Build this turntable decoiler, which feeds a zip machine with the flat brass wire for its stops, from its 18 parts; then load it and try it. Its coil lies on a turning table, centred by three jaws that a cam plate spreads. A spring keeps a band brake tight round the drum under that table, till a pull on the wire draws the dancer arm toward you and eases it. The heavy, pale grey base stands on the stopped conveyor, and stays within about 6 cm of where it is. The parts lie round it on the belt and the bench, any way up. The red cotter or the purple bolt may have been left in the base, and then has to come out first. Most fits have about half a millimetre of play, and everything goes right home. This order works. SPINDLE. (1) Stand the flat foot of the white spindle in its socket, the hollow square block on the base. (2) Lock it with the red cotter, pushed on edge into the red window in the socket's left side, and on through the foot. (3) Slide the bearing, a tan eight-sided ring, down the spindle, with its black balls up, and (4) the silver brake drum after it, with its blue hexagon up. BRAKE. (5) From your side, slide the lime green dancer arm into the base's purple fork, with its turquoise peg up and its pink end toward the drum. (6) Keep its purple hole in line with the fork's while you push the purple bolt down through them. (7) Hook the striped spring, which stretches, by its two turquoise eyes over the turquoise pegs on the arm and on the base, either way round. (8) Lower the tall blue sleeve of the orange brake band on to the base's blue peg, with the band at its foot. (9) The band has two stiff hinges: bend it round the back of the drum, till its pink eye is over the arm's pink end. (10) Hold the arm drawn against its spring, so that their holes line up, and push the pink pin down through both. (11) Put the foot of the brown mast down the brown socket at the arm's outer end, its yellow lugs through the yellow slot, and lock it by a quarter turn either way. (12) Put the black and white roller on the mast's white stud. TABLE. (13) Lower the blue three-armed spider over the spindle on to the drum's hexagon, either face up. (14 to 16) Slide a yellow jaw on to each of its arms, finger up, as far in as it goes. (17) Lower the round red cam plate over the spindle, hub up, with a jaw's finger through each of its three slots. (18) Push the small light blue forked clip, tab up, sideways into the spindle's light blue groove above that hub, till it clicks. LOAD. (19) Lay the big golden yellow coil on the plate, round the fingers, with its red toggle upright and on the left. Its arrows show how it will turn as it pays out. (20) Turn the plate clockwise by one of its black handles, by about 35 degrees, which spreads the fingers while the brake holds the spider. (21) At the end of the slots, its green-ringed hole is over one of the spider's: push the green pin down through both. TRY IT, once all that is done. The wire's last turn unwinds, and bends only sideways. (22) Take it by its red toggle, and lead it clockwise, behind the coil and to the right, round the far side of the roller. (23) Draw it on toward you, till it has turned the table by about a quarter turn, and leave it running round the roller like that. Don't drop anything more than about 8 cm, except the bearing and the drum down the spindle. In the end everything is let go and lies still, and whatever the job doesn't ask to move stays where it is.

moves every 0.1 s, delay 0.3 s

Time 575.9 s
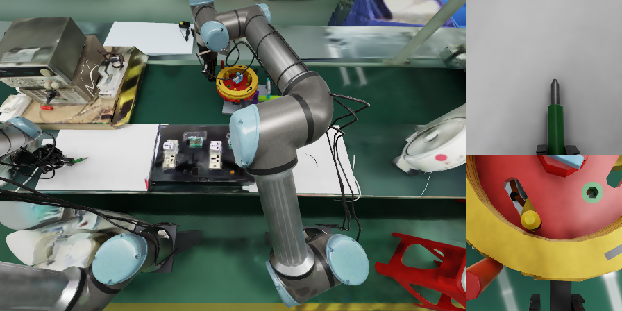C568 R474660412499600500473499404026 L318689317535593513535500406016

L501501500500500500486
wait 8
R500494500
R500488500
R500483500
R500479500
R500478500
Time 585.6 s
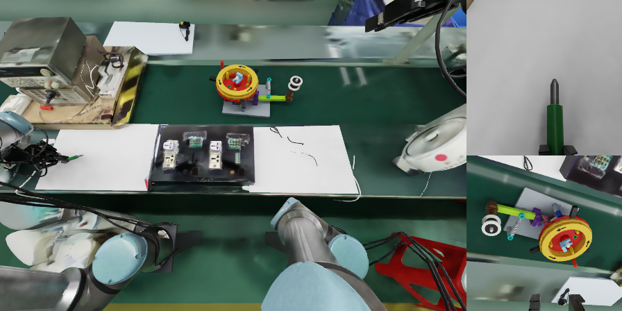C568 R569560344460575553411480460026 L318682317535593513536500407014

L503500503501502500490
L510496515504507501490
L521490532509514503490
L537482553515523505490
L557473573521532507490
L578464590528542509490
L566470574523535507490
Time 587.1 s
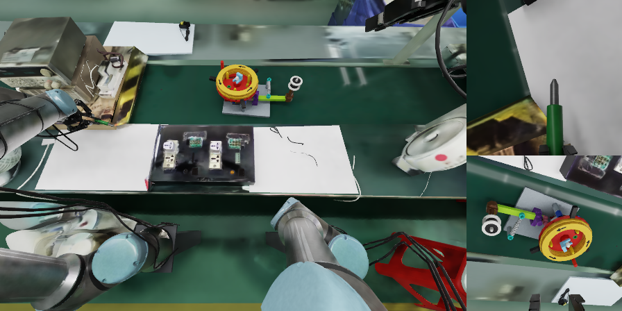C568 R569560344460575553411480460026 L357664358537588531465544417014

L591463528525534505490
L621451525533544506490
L594462516525534504490
L623450510533544505490
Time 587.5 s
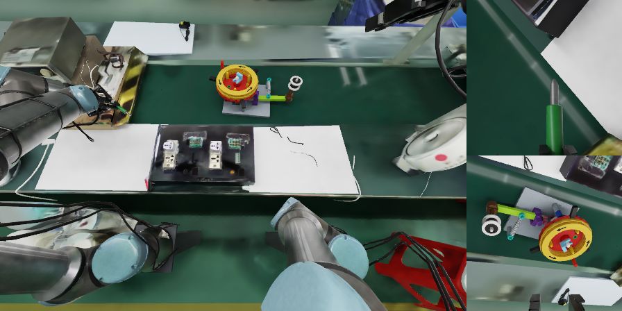C568 R569560344460575553411480460026 L381654370544582537439557445014

L595461505526533504490
L620450496533542504490
L638442483539548503490
L614452483533540502490
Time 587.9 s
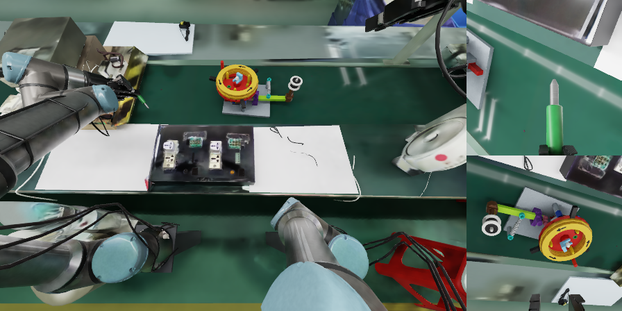C568 R569560344460575553411480460026 L407643376553575540424563483014

L625447470537544501490
L625445458539545500490
L598457463531536500490
L598455454533537499490
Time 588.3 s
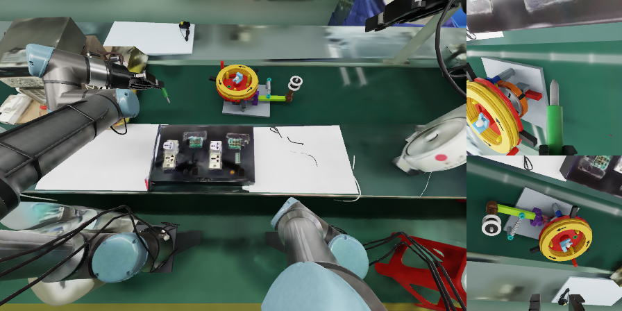C568 R569560344460575553411480460026 L436631374565565539424559528014

L591457448532535498490
L586459445531534497490
L574464448528530497490
L555473458522523497490
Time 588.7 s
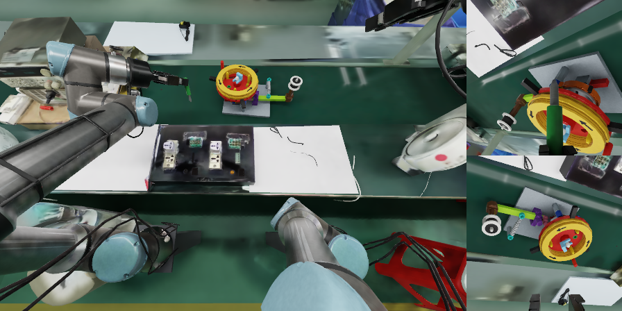C568 R569560344460575553411480460026 L462619366577555533440545566014

L536483471514515498490
L520490482508508498490
L510496490504504499490
L505498495
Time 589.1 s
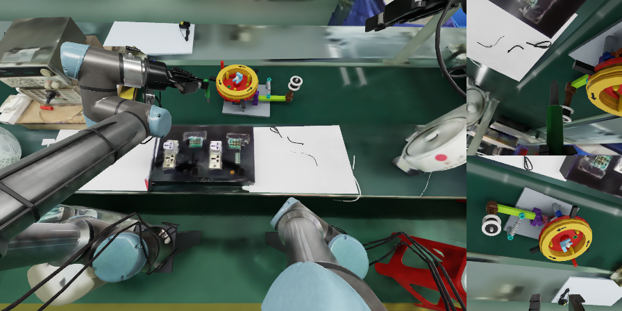C568 R569560344460575553411480460026 L481610354585546524461527588014

L502500497
hold
hold
hold
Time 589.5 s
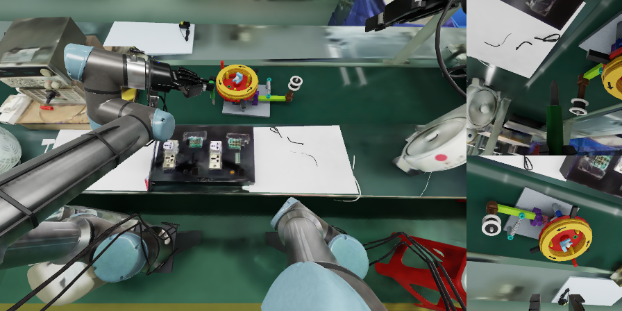C568 R569560344460575553411480460026 L484608351587544522465523591014

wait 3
L502501506501501500490
L507504522503503500490
L514510545505506499490
L520519571509509499490
L525532592511511498490
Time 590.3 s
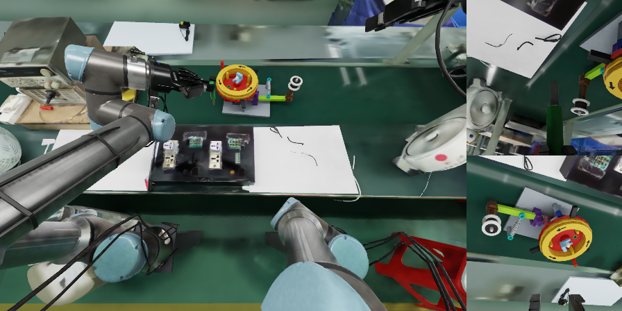C568 R569560344460575553411480460026 L485608351587544522466523591014

L527546606514513498490
L526560610515514497490
L519551584512510498490
L515555577511510498490
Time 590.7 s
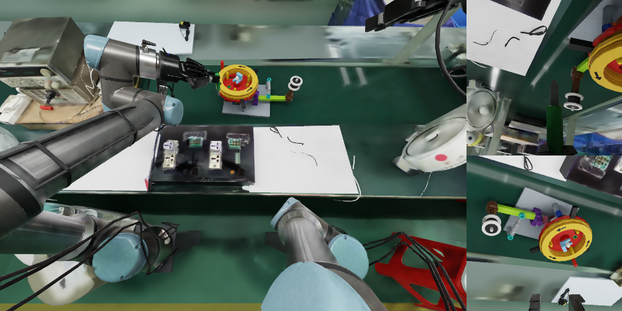C568 R569560344460575553411480460026 L489612365589542518472517595014

L511554565510508498490
L508546552508507498490
L505534536506505498490
L503522522503503499490
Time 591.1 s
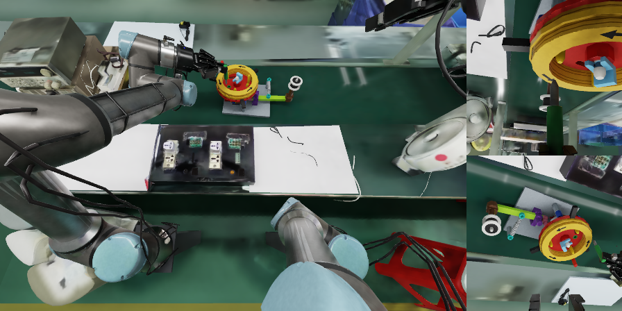C568 R569560344460575553411480460026 L494625388591539514482507598014

L502512512
L501506506
L500503504
L500502502
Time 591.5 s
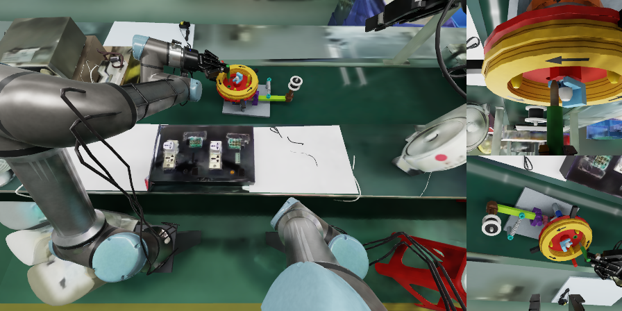C568 R569560344460575553411480460026 L496633397592537511487502599014

L500502502
hold
hold
hold
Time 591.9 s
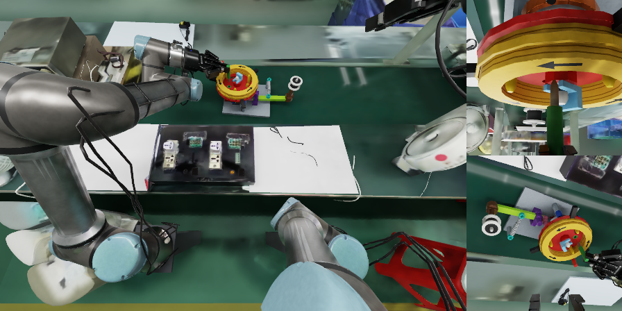C568 R569560344460575553411480460026 L496634399592537511487502599014

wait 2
L500501499
L500503499
L500505499
L500506499
L500507500500500501490
L500507500
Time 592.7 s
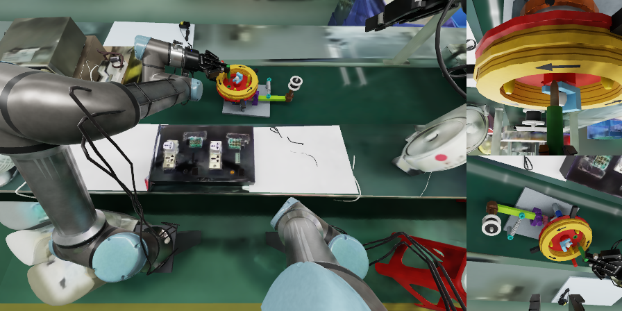C568 R569560344460575553411480460026 L496635399592537511487502599014

L500507500
L500507499
L501506499
L501506499
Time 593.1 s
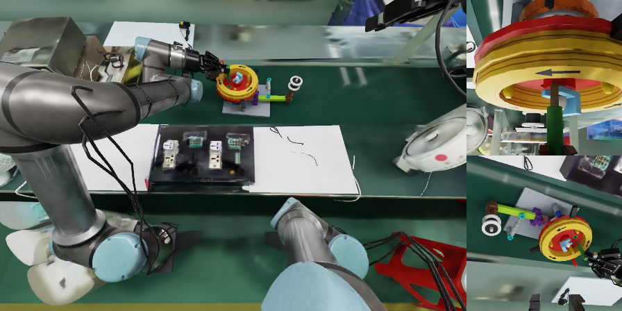C568 R569560344460575553411480460026 L496636399592537511487502599014

L501505499
L501505499500500501490
L501505499
L501505499
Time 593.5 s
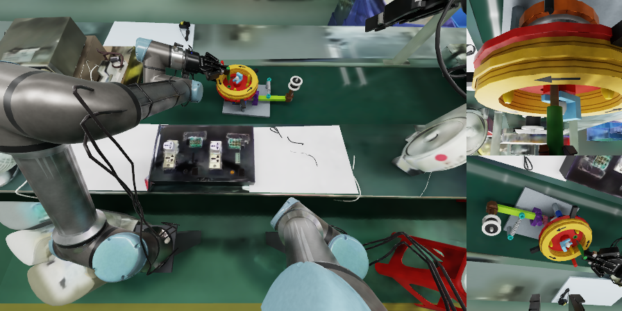C568 R569560344460575553411480460026 L496637399592537511487502599014

L501505499
L501505499
L501506500
L500505500
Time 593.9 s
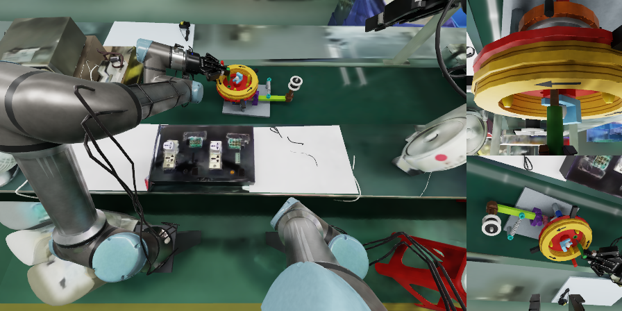C568 R569560344460575553411480460026 L496638399592538512487502599014

L500504500
L500502499
hold
hold
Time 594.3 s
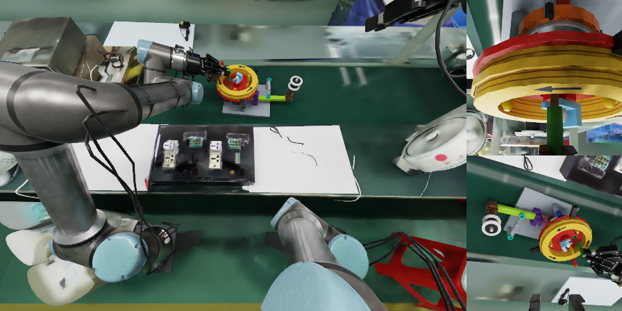C568 R569560344460575553411480460026 L496639399592538511487502599014

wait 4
L501503500
L501505500
L501508500
L500511500
L500509500
L500509500
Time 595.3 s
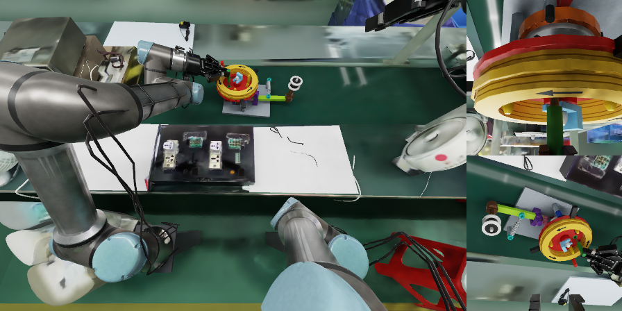C568 R569560344460575553411480460026 L496640399592538511487501599014

L500509500
L500509500
L500508501
L500509501
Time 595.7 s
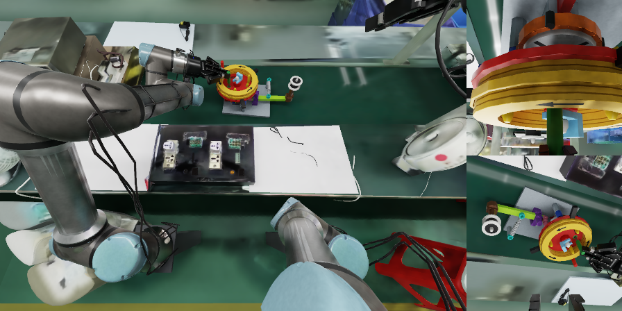C568 R569560344460575553411480460026 L496642399592538511487501599014

L500508501
L500507501
L500505500
L500505500
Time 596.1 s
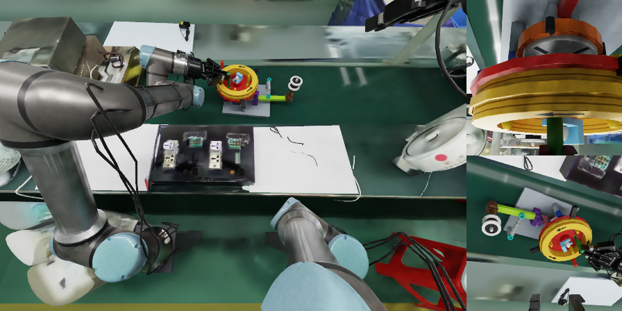C568 R569560344460575553411480460026 L496644399592538511487502599014

L500505500
L500505500
L500505500
L500505500
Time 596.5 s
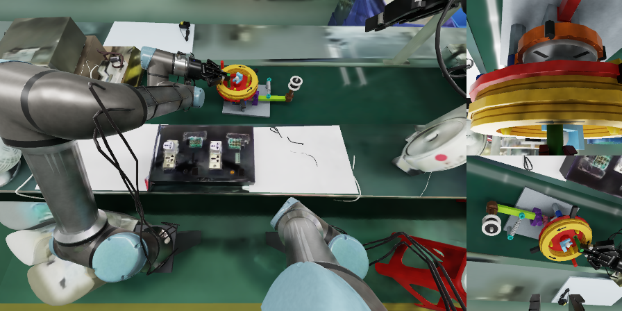C568 R569560344460575553411480460026 L496645399592538511487501599014

L500505500
L500505501
L500505501
L500505501
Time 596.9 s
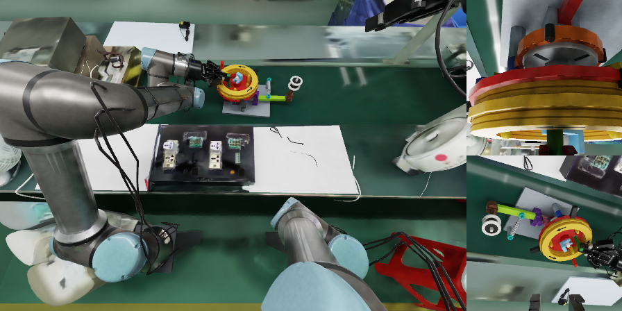C568 R569560344460575553411480460026 L496646399592538511487501599014

L500505500
L500505500
L500504500
L500504500
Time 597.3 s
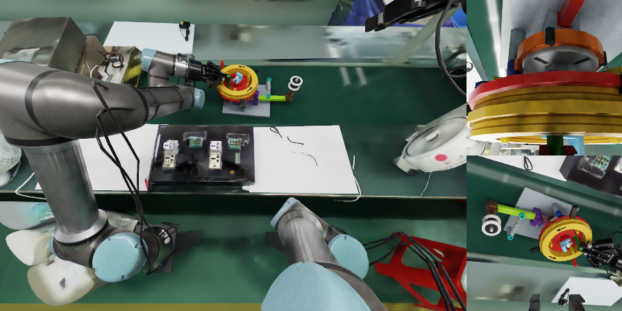C568 R569560344460575553411480460026 L496647399592538511487502599014

L500503500
L500502500
L500502500
L500502500
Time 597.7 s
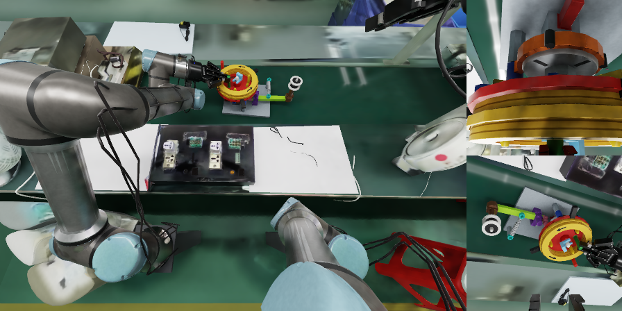C568 R569560344460575553411480460026 L496648399592538511487501599014

L500502500
L500502501
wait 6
L499502500500500501514
L499502500500500501507
L499502500500500501507
L499502501500500501507
L499501501500500501506
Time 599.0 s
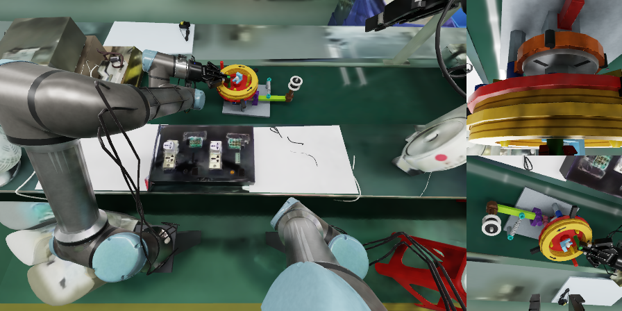C568 R569560344460575553411480460026 L496648399592538511487501599014

hold
L500498501
L500498501
L500497501
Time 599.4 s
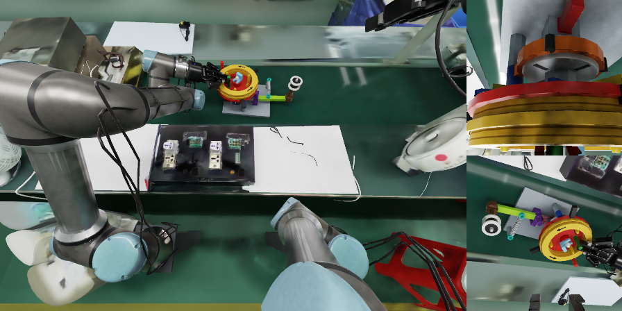C568 R569560344460575553411480460026 L496649399592539511487502599020

L500497500
L500498500
hold
hold
